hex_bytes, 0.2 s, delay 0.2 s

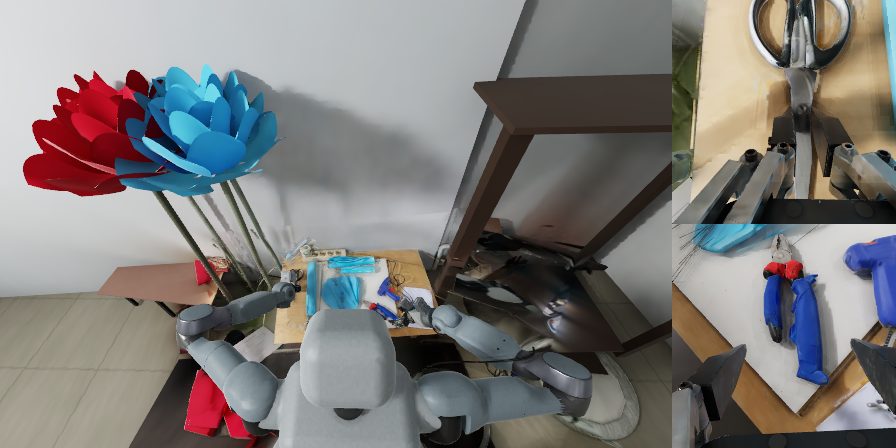R 223 1193 543, -49 77 41, 65 0 76, 80. L -259 1248 727, -2 82 57, 100 0 3, 14. Camera 1259, -3 73 68, 100 3 0

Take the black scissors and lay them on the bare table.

8097DF8DD80D8047FF3938068027FF800800800A48
